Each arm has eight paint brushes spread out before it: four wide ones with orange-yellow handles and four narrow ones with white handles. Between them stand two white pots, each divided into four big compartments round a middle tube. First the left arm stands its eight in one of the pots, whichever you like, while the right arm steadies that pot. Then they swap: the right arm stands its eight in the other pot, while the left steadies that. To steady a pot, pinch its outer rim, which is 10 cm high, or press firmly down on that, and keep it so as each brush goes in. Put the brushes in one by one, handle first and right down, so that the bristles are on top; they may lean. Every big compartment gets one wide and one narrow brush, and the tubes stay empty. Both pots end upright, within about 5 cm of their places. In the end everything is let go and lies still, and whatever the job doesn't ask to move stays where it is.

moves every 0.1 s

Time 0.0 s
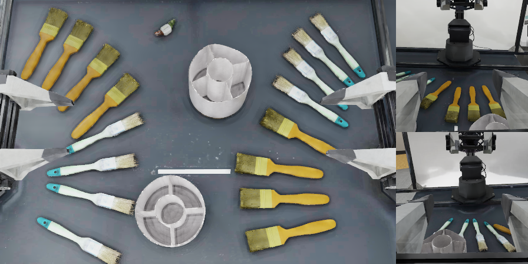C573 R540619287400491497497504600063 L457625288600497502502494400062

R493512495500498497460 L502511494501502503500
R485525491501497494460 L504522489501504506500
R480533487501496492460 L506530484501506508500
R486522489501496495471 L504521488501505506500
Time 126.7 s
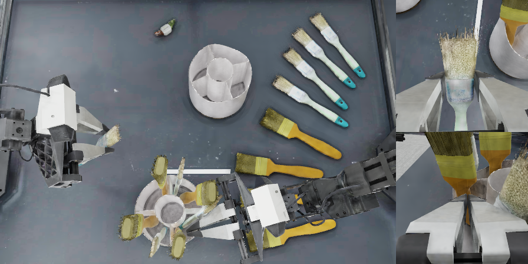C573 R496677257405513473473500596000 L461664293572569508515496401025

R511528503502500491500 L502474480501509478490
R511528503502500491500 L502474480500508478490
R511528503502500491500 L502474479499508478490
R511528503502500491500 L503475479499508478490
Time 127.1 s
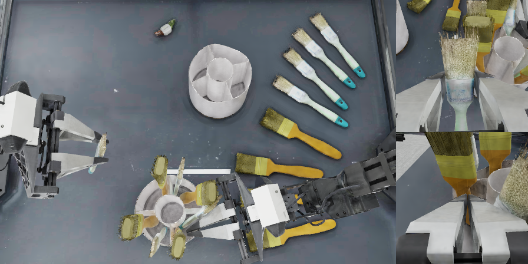C573 R496677257405513473473500596000 L462655288587549501505494400025

R511528503502500491500 L504476480499508478490
R511528503502500491500 L506477481499508478490
R511528503502500491500 L507479482497508478490
R511528503502500491500 L511483484498508478490
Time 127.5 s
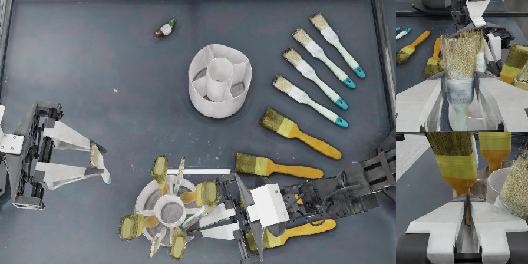C573 R496677257405513473473500596000 L464645281598519490492493401025

R511528503502500491500 L514487484499509479490
R511528503502500491500 L514494489499507484490
R511528503502500491500 L511499494500504489490
R511528503502500491500 L509503498500502493490
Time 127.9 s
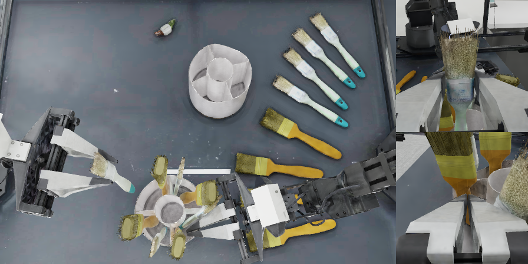C573 R496677257405513473473500596000 L469641277598500483483495402025

R511528503502500491500 L508504498500502494490
R511528503502500491500 L508504499500502494490
R511528503502500491500 L508502499501502494490
R511528503502500491500 L508502499501501495490
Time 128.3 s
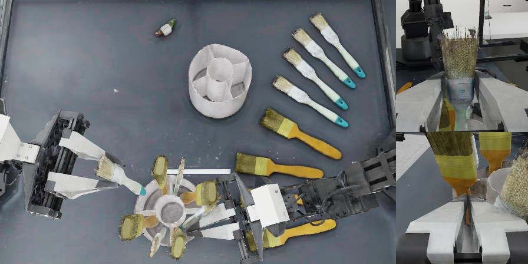C573 R496677257405513473473500596000 L471641276598493480480496402025

R511528503502500491500 L506500500501500497490
R511528503502500491500 L504499501
R511528503502500491500 L502499501
R511528503502500491500
R511528503502500491500
R511528503502500491500
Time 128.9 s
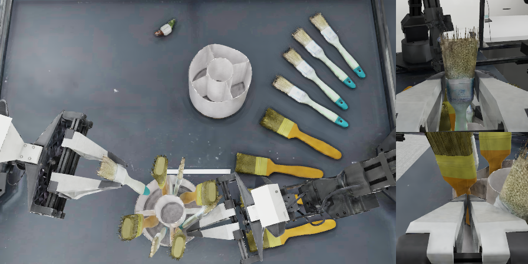C573 R496677257405513473473500596000 L472641276598491480480497402025

R511528503502500491500
R511528503502500491500
R511528503502500491500
R511528503502500491500
R511528503502500491500
R511528503502500491500 L500515499
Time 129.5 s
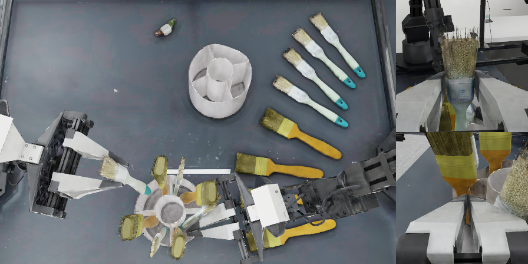C573 R496677257405513473473500596000 L473642276598491480480498402025

R511528503502500491500 L501530499
R511528503502500491500 L499540499
R511528503502500491500 L497543499
R511528503502500491500 L498540497499501503490
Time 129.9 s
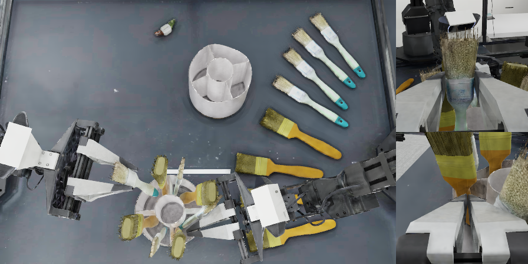C573 R496677257405513473473500596000 L474654276598490481481498402025

R511528503502500491500 L499536497500501505490
R511528503502500491500 L499530497500501505490
R511528503502500491500 L498518498500500503490
R511528503502500491500 L500512497500500502490
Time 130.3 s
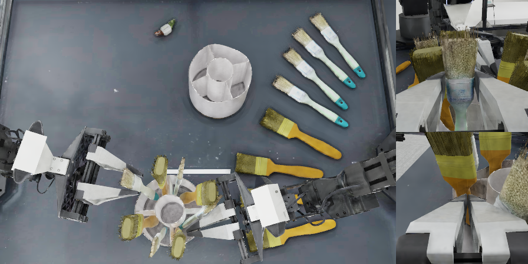C573 R496677257405513473473500596000 L475663276598494481481497402025

R511528503502500491500 L501512497501501503490
R511528503502500491500 L501513497501501504490
R511528503502500491500 L500511498501500503490
R511528503502500491500 L499510498
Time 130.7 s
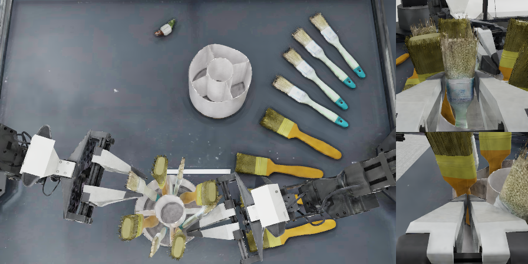C573 R496677257405513473473500596000 L476667276598498481481498402025

R511528503502500491500 L499509497500501503490
R511528503502500491500 L500508498
R511528503502500491500 L500508498
R511528503502500491500 L499506498
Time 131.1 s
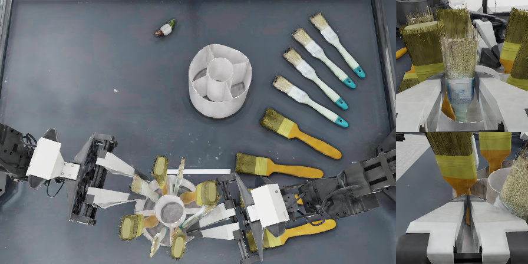C573 R496677257405513473473500596000 L477670275598500481481498402025

R511528503502500491500 L498502499
R511528503502500491500 L497500499
R511528503502500491500 L497500499
R511528503502500491500 L497500499
R511528503502500491500 L497500499
R511528503502500491500 L497500499
R511528503502500491500 L497499499
R511528503502500491500 L497499499
R511528503502500491500 L497500499
R511528503502500491500 L498500499
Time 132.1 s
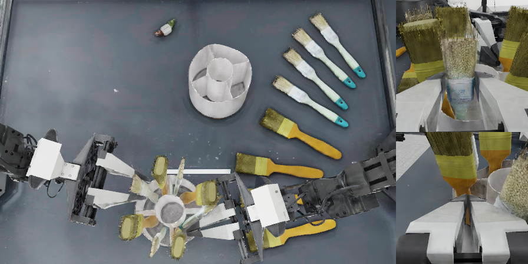C573 R496677257405513473473500596000 L477670275598500480480497402025

R511528503502500491500
R511528503502500491500
R511528503502500491500
R511528503502500491500 L500499500500500501514
R511528503502500491500 L500500500500500501510
R511528503502500491500 L500499501500500500507
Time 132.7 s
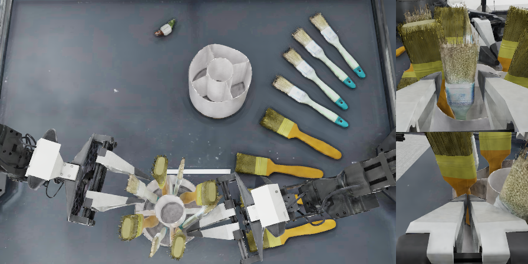C573 R496677257405513473473500596000 L477670275598500480480497402034

R511528503502500491500
R511528503502500491500
R511528503502500491500
R511528503502500491500 L486497503500499501500
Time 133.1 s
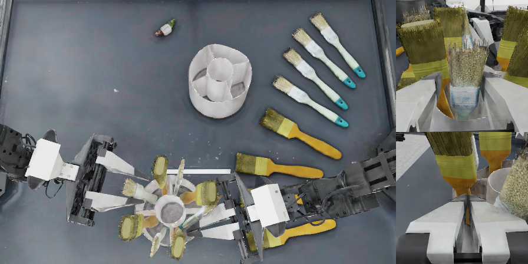C573 R496677257405513473473500596000 L476670275598501479480497402034

R511528503502500491500 L472494507
R511528503502500491500 L477494506
R511528503502500491500 L482492518501493504500
R511528503502500491500 L483490527501488508500
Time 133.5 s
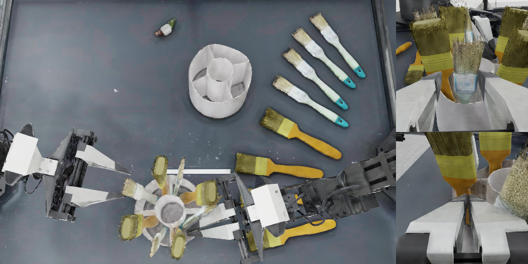C573 R496677257405513473473500596000 L468667278599504483483498401034

R511528503502500491500 L487491525501490507500
R509523502501500492500 L500497529500489506500
R508519501501500494500 L512502534500487506500
R507514501500500496500 L519502539500486506500
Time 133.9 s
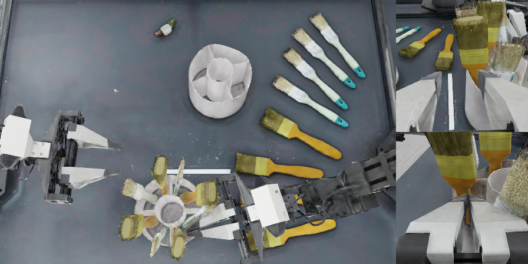C573 R496677257405513473473500596000 L467666288599512497497497400034

R506514501500500496500 L517500528500490504500
R506511500500500497500 L519499529500490503465
R505507499500500498500 L522498532500489504465
R504503498499500499500 L525499539500488504480
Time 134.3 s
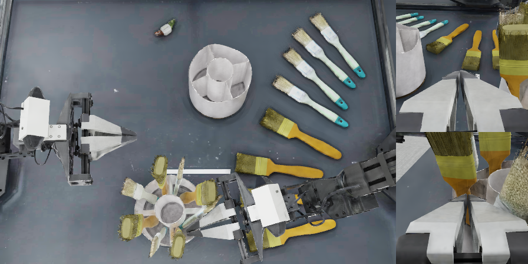C573 R496677257404512473473500596000 L473666298598517509510497401000

R504503498 L519499531500491503500
R514500500 L520500530501491504500
R524496503 L522502533501490505500
R531493505 L525501539500489505500
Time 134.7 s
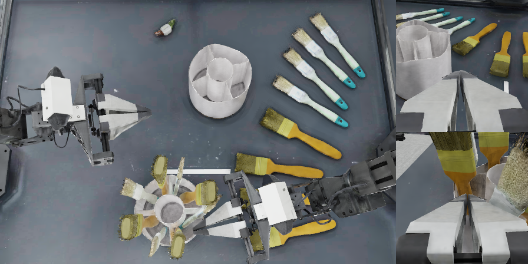C573 R500676258404513474473500596000 L478666308596522520521498402000

R525493503 L519501531500492504500
R526495511500501498500 L519501531500493504500
R530495519500503497500 L522501533501492505500
R533495526500505497500 L525501540501491505500
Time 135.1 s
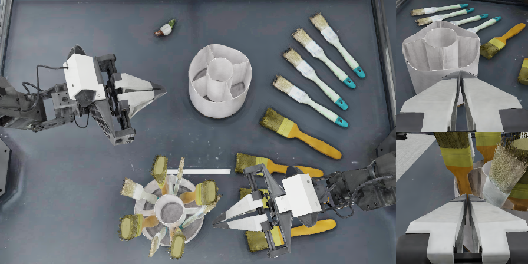C573 R508673262404513475475500597000 L484667319592527529530499405000

R526498522500505497500 L519500530500493504500
R521499527500506496500 L512499518500496502500
R520497534500508496500 L507499508
R521497540501510495500 L506499505
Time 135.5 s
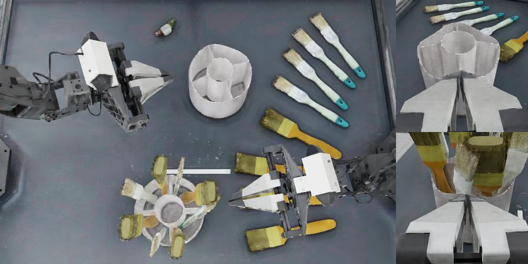C573 R514670272403516483483500598000 L487667324590530532534499406000

R517500530500508496500 L505498504
R517501529500508496540 L505498504
R518501532500509495540 L505497504
R520499540500512495540 L504498504
